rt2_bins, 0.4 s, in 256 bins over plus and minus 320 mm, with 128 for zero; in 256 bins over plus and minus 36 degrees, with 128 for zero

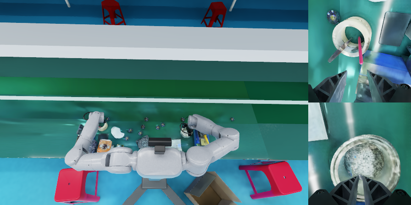R 329 -295 66, 0 -1 -100, 99 -14 0, 5. L 352 520 168, 16 34 -93, -97 -10 -20, 30. Camera -119 41 1436, 48 -2 -88, 0 -100 2

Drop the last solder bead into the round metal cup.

0 130 128 126 128 128 128 255 128 128 128 128 128 128 162
